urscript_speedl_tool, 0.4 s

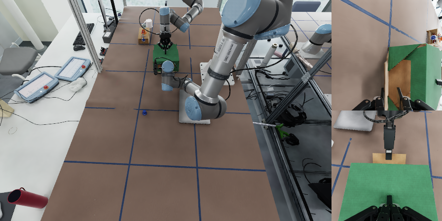R -7 884 1219, 1 94 -34, -100 0 -4, 0. L 2 950 1073, -2 72 69, -2 -69 72, 30. Camera 1013, 0 82 58, 100 1 0

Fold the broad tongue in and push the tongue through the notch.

speedl(in_tool([0.000, 0.000, 0.000, 0.00, 0.00, 0.00]), a=5) # right
rq_move(255) # right
speedl(in_tool([0.000, -0.026, -0.037, 0.00, 0.00, 0.00]), a=5) # left
rq_move(190) # left
